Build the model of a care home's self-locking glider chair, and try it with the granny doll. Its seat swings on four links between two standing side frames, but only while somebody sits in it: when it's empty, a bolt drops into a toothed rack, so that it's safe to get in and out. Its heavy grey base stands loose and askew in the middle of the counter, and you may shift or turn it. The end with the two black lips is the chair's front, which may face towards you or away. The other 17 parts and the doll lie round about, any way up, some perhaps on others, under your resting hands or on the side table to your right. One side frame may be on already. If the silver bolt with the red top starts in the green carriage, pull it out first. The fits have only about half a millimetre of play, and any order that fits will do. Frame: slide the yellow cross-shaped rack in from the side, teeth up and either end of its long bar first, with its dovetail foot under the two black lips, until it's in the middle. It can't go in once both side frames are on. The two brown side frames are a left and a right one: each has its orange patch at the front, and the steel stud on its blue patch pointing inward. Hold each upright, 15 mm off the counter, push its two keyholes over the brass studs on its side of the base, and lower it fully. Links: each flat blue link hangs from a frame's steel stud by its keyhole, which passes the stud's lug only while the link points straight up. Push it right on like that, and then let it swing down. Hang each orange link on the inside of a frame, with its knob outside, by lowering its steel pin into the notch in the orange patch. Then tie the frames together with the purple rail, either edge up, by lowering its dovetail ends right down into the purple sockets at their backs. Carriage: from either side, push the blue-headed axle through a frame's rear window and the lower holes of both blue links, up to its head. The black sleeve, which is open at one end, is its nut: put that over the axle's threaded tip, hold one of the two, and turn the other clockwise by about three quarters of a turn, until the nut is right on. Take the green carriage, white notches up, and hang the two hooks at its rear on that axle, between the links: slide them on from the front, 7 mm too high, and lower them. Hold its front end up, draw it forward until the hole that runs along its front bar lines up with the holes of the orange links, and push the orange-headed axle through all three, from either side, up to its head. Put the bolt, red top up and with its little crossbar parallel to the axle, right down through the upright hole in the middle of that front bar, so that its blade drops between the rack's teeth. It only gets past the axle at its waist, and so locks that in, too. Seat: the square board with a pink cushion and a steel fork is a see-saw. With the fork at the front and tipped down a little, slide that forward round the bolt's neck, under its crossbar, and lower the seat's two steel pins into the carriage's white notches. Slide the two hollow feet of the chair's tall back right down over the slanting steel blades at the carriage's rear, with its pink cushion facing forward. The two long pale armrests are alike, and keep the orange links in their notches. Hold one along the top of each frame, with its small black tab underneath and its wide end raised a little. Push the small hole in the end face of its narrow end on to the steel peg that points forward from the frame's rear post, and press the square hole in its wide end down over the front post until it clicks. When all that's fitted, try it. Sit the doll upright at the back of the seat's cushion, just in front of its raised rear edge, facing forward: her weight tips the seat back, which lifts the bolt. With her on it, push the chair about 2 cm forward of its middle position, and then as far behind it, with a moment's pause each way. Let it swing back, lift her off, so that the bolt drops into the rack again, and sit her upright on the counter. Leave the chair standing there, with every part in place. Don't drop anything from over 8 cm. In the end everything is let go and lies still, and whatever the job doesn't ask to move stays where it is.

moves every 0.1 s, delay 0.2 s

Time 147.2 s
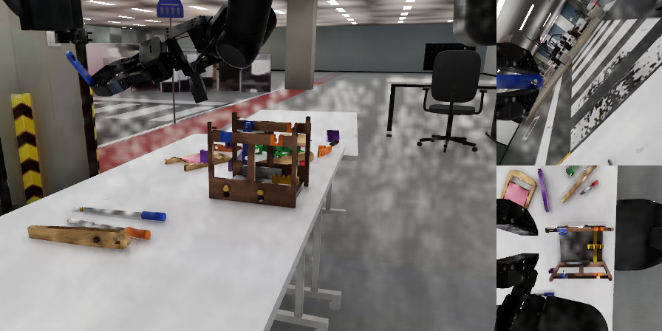C516 R499494500500598479467481408026e568432549 L423518471407536505515551415022e520455409

L506482525496514506490
L504486516497510504490e496498489
L506488515497510504490e495499485
L510487521497514504490
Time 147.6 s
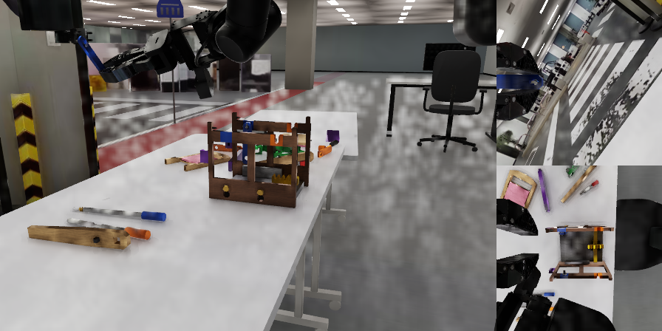C516 R499494500500598479467481408026e568432549 L425512480407530520496547412022e518451407

L516486528497518505490
L516483526497518506490
L518488522496517505490
L520488522497517505490e496495482
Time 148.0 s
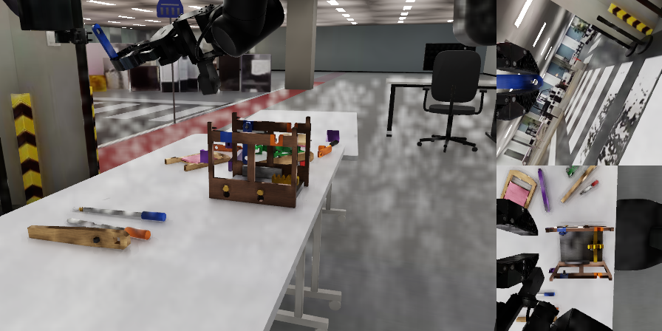C516 R499494500500598479467481408026e568432549 L430506490411524539474543413022e516449401

L521490519497518505490e496498480
L521493516498517504490
L525494516498518504490
L526495515498518504490
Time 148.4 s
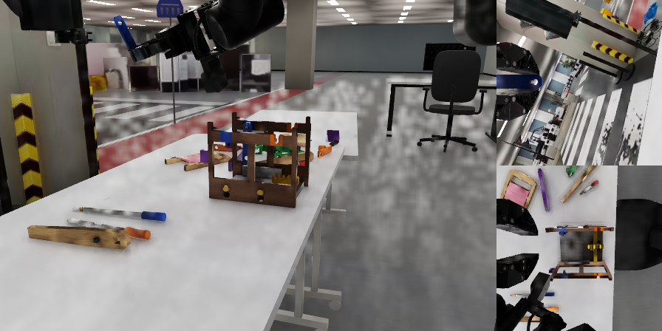C516 R499494500500598479467481408026e568432549 L439502499423520560448536422022e515446395

L525498511498517504490
L527498510498518505490
L527500507498518505490e499501485
L527502505498518504490e500502485
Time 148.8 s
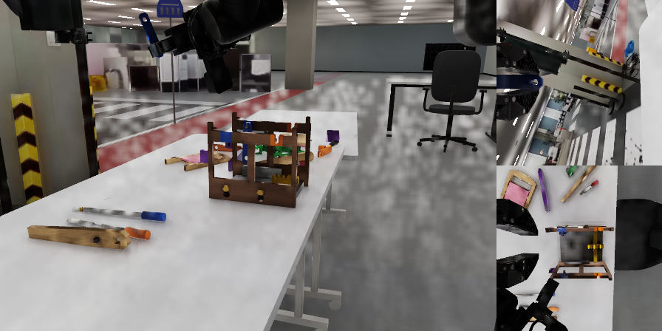C516 R499494500500598479467481408026e568432549 L451500506441517579427530439022e514443391

L527504502499517503490
L528504501499517504490
L528508497498517504490
L527507496498517504490
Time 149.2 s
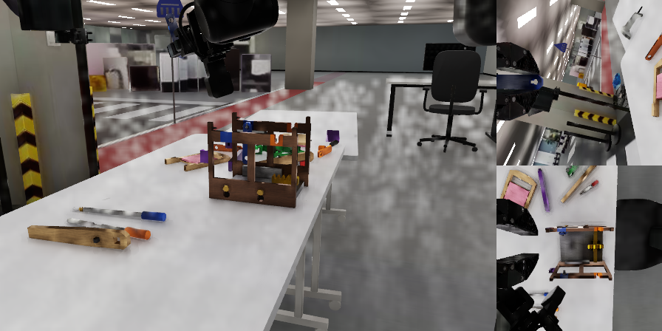C516 R499494500500598479467481408026e568432549 L465501509464516592411524461022e514443386

L527508493498517505490
L527509492499518505490
L526512489499517504490e501508494
L526513487498517504490
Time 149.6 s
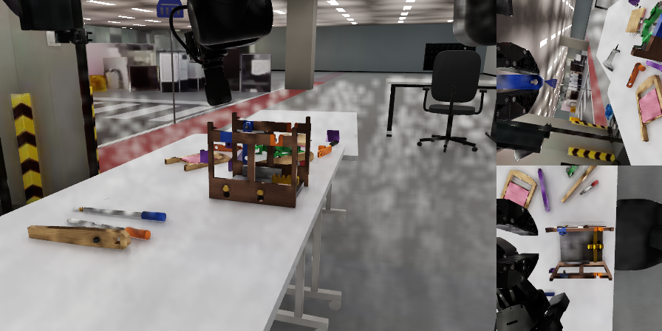C516 R499494500500598479467481408026e568432549 L478504508490517598402518487022e514444384

L524513485499516504490
L519510487499513504490
L515511488499510502490
L506505494500505501490
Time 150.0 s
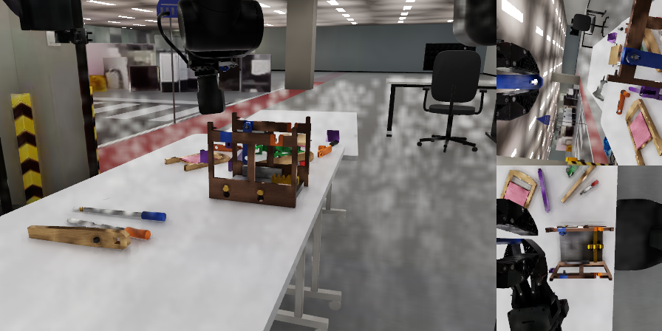C516 R499494500500598479467481408026e568432549 L490509503514518597401512512022e514446383

L505505495499504502490
L509504494499505502490
L508505494500505502490
L505503495500505501490
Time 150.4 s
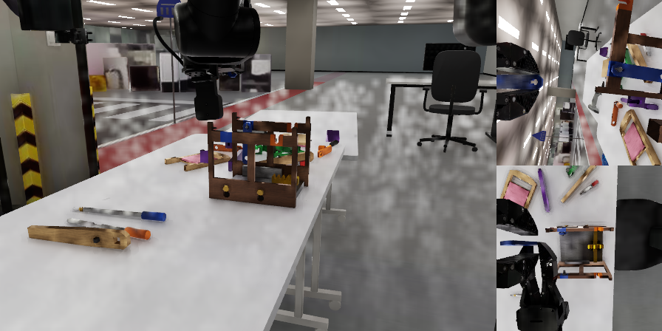C516 R499494500500598479467481408026e568432549 L495512499523520595403510521022e514447383

L504504496499504501490
L504503497499503501490
L505503496500503501490
L505503496500503501490
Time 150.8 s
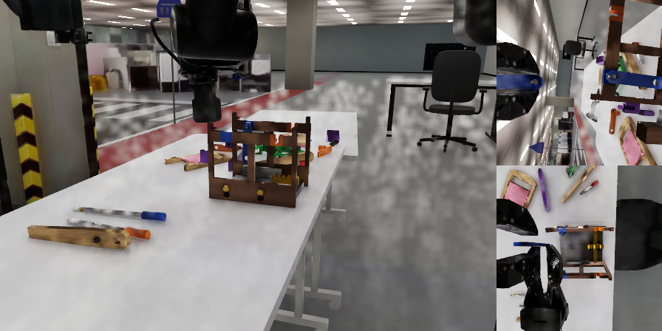C516 R499494500500598479467481408026e568432549 L498513497529521593404509528022e514448383

L504503497
L501502499
hold
hold
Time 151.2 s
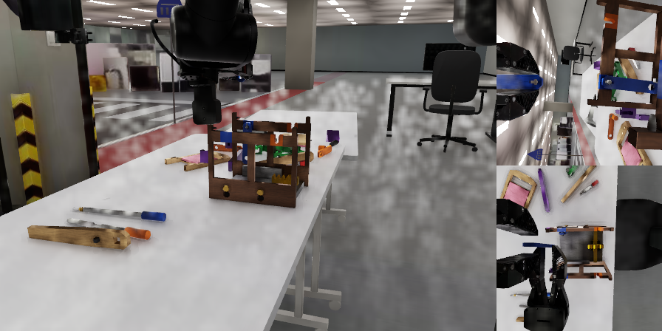C516 R499494500500598479467481408026e568432549 L500514496532521592405508531022e515449383

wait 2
R500510498499500499500
R500518496
R501521496499500499500
R501513497
R501511498
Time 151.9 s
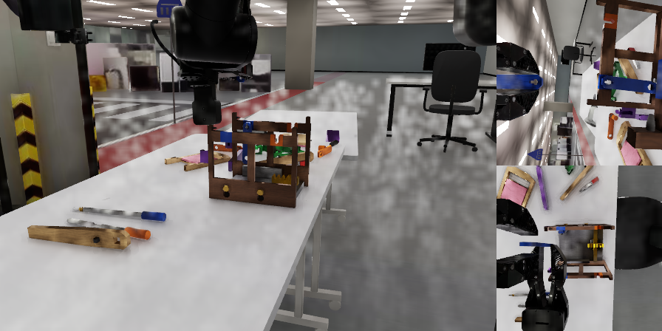C516 R499498499501598478467479408026e568434549 L500514496532521592405508531022e515449383

R501511498
R501510498
R501508498
R501508498
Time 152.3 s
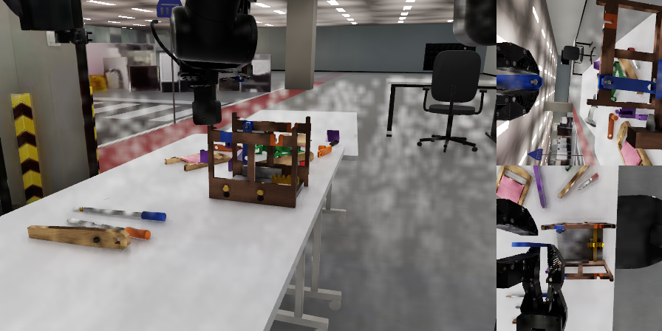C516 R499502498501597477467479408026e568436548 L500514496532521592405508531022e515449383

R501509498
R501509497
R501508497
R501505498500499500474
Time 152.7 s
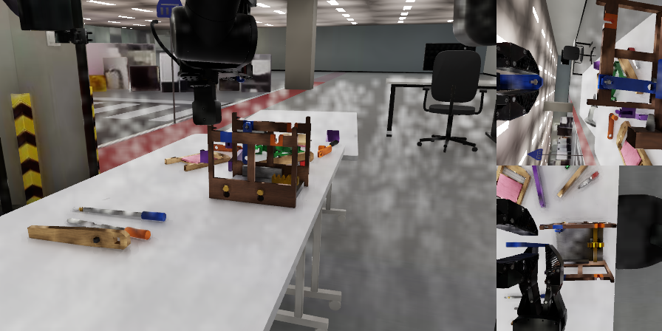C516 R499505498501597477467479408026e567437548 L500514496532521592405508531022e515449383

R501503499500499500474
R501502500500500500483
R501501500500500500496
R500501500500500500496
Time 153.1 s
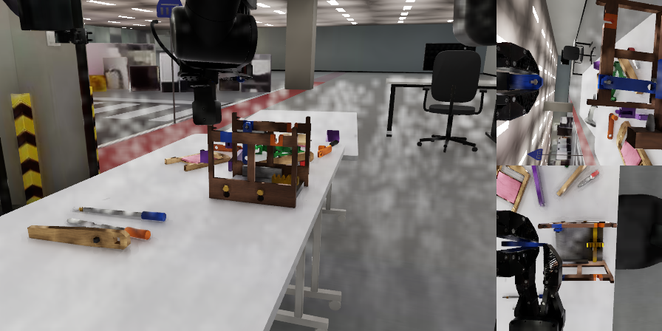C516 R499506497501597477467479408006e567437548 L500514496532521592405508531022e515449383

R500501500500500500496
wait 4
L500499500500501500517
L500499500500501500517
L500499500500500500514
L500500500500500500506
hold
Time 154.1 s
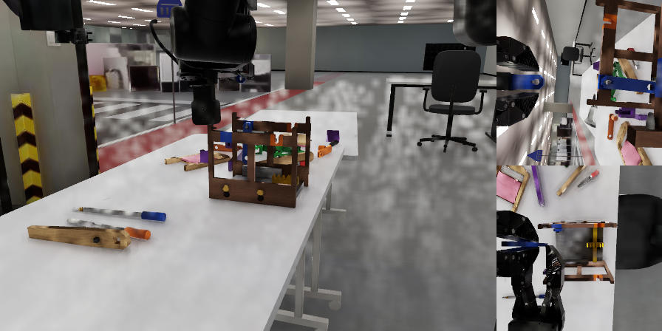C516 R499507497501597477467479408006e567437548 L499514496532521592405508531034e515449383

hold
hold
hold
L496497489
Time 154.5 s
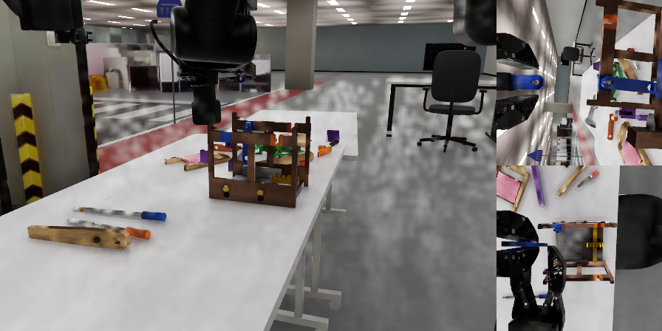C516 R499507497501597477467479408006e567437548 L500514496532521592405508532037e515449382

L492495478
L487495470
L487496468499499501500
L489497474
R498509488503500500496 L487503476498498503500
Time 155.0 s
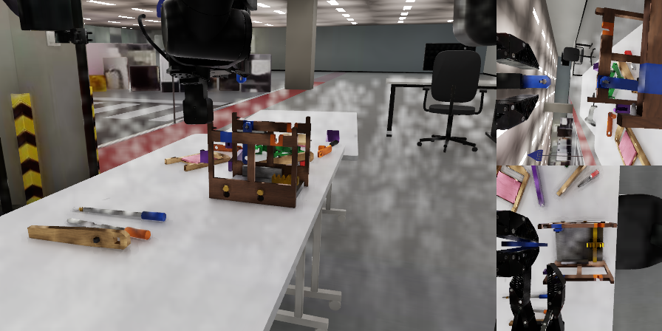C516 R499507497501597477467479408006e567438548 L496513487532521592405508531037e515447377

R496518476506500499496 L484509476497496504500
R497522468508498499496 L480511473496495505500
R499516480505499499496 L487507482498497503500
R498515480505499499496 L485507482498497503500e503502487
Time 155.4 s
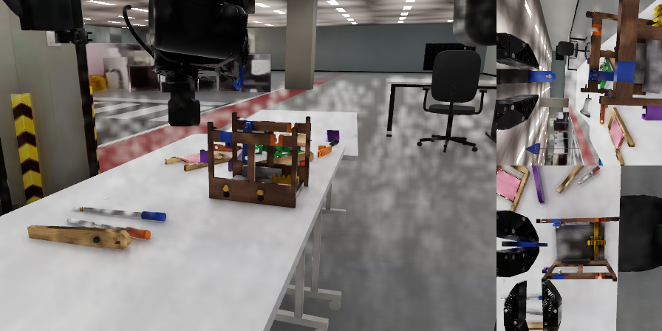C516 R497511491501599483467484407006e564438544 L490515477527526593404504527037e515445371

R495520478507500500496 L482510477497496504500
R497523470508498500496 L478511473496494505500
R499516481505499499496 L487508482497496503500
R498516484503500499496e492512484 L486507481497497503500
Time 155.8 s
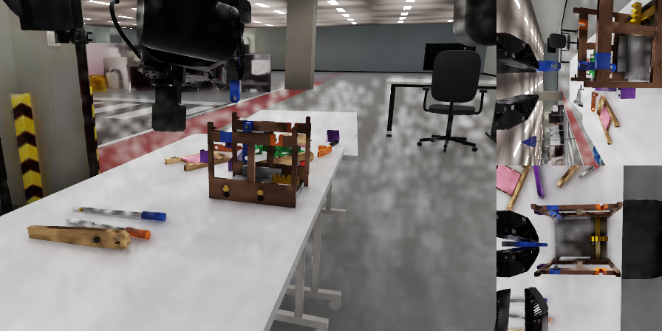C516 R496518482501600492468493406006e558441537 L483518468521531593402500522037e516445366

R495522486505501500496 L481509476497496505500
R498523480504499500496 L477511473497495505500
R499515488 L486508482497497503500
R499513496 L491507486497498502500
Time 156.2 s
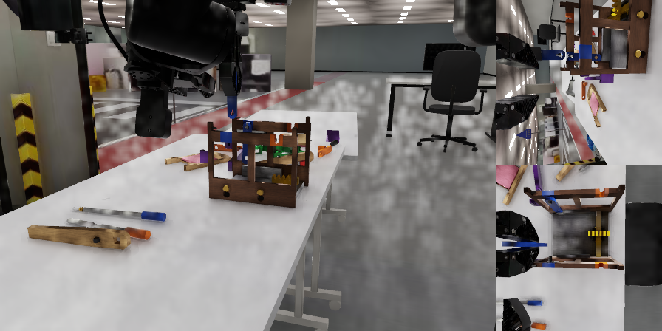C516 R495525474501600499469499405006e554444529 L476521459514536592402495517037e517445362

R499514499 L490506486498497503500
R500514498 L489506485498497503500
R500511499 L492505488498498502500
R500508499 L493504491
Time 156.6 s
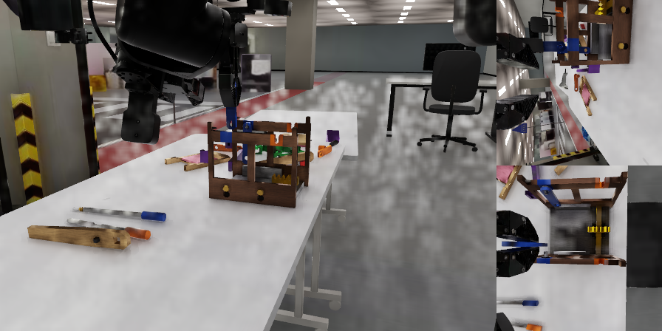C516 R494530472501600500469500405006e553447526 L472524453509539592401492513037e518445361

R500507499 L494503492499499501500
R500507499 L495504493
R500507499 L496503493499498501500
R500507499 L496504493
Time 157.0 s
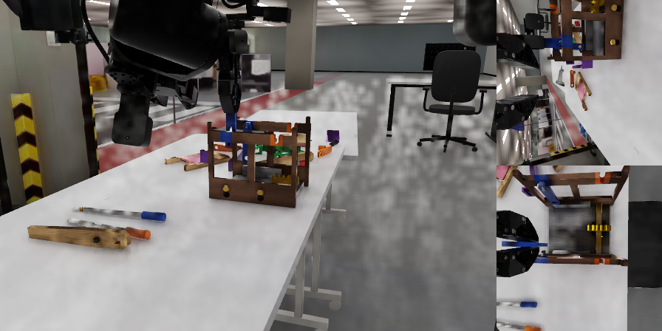C516 R494533472501600500469500405006e553448525 L469525450507541591401490512037e518446360

R500506499e501508497 L497503494499499501500
R500504500e501507498 L497502496
R500502499 L499501498
R500500499
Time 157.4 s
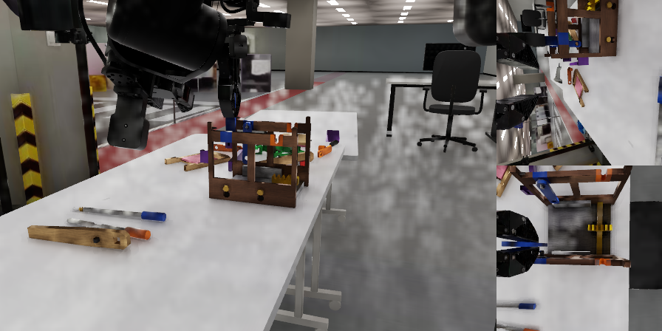C516 R494535472501600500469501405006e553450524 L468526448504542591401489510037e519446359

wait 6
R500500498
R500499497501501500495
R499499494
R498500492
R497500493
